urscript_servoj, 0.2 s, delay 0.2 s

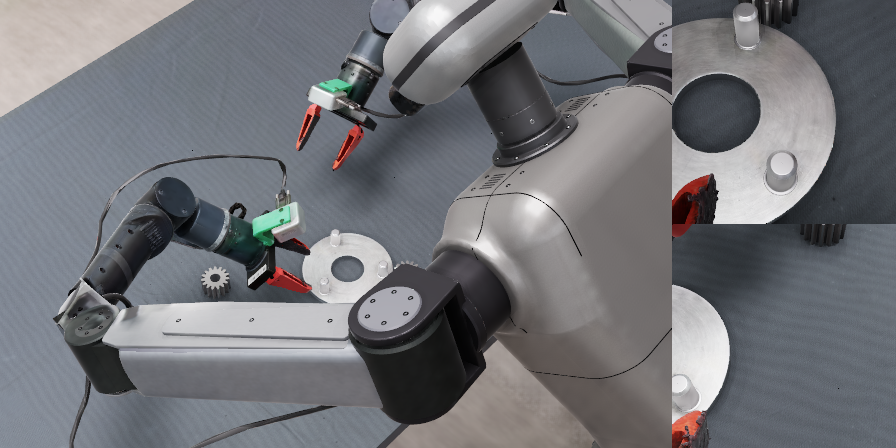R joints 20 140 -90 38 -46 -75, 444 -101 117, -12 82 -56, 99 14 0, 59. L joints -18 152 -89 -29 67 82, 331 59 82, -54 -55 -63, -74 67 5, 61. Camera -291 652 1247, 43 -46 -78, -73 -68 0
servoj([0.3469, 2.4507, -1.5785, 0.6709, -0.7969, -1.3176]) # right
rq_move(101) # right
servoj([-0.3099, 2.6484, -1.5584, -0.5098, 1.1716, 1.4378]) # left
rq_move(95) # left

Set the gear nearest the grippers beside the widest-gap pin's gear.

rq_move(97) # right
servoj([-0.2401, 2.9686, -1.7653, -0.5061, 1.2853, 1.5680]) # left
rq_move(96) # left
